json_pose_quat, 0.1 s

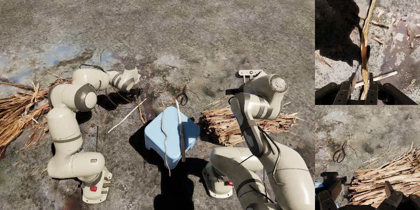R 348 -449 409, 49 -2 -87, -2 -100 1, 88. L 561 152 59, 0 0 -100, 44 -90 0, 30. Camera -192 13 1213, 51 -2 -86, -4 -100 1
{"right": {"position": [0.348, -0.449, 0.409], "rotation": [0.010, 0.967, -0.009, 0.255], "gripper": 0.088}, "left": {"position": [0.561, 0.152, 0.059], "rotation": [0.001, -0.974, -0.225, 0.002], "gripper": 0.030}}

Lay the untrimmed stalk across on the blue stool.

{"left": {"position": [0.569, 0.156, 0.040], "rotation": [0.002, -0.972, -0.233, 0.001], "gripper": 0.029}}
